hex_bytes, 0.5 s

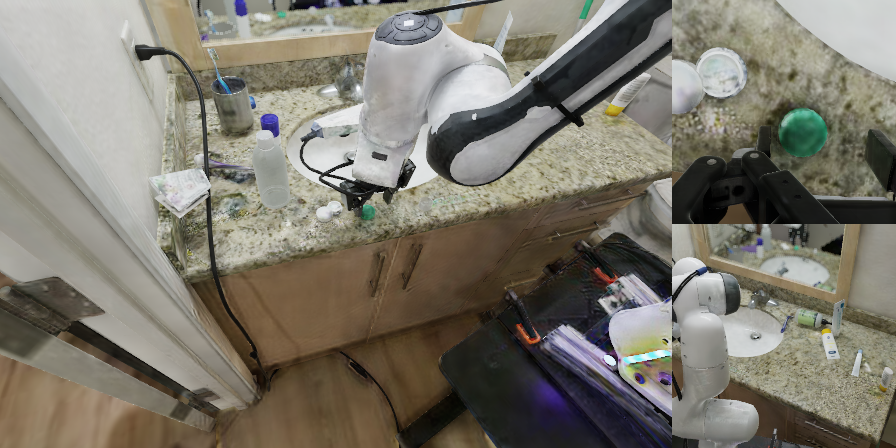R 86 484 422, 0 99 12, 89 -6 45, 64. Camera 509, 2 79 61, 100 -3 0

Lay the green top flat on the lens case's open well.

7F97F989F82A7897CC463
